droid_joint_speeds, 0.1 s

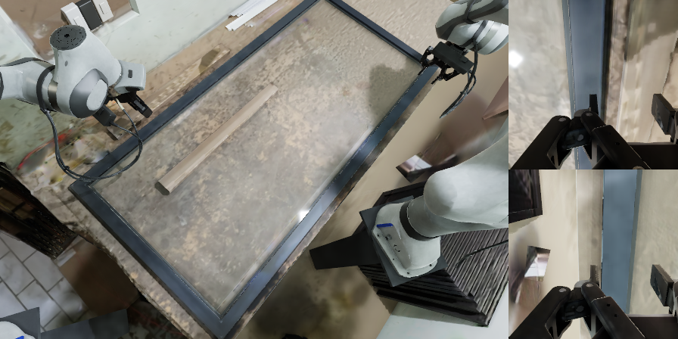R joints -20 23 -15 -121 10 143 17, 471 -905 81, 0 0 -100, 85 53 0, 53. L joints -35 38 -4 -100 -3 149 25, 564 119 77, 12 -18 -98, 85 53 1, 56. Camera 3 1 868, 32 -20 -93, -29 -95 10

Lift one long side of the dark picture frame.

[0.00, 0.00, 0.00, 0.00, 0.00, 0.00, 0.00, 0.40, -0.06, -0.47, 0.08, -0.67, 0.14, -0.19, -0.09, 0.39]
